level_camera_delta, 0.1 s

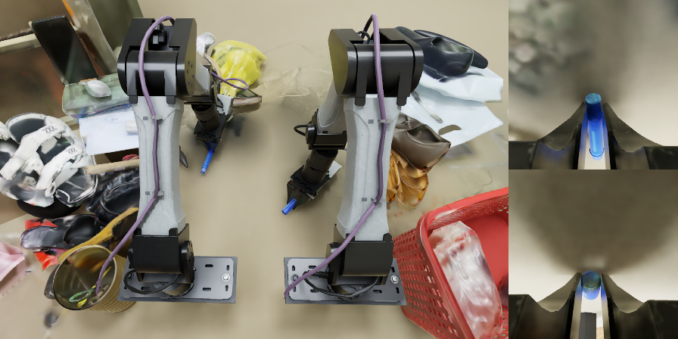R 100 730 311, -18 97 -17, 70 0 -71, 16. L -137 725 493, 5 99 16, 95 0 -31, 13. Camera 743, -1 87 49, 100 1 0

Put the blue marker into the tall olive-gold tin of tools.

R500500500500500500484 L502502499499500500487
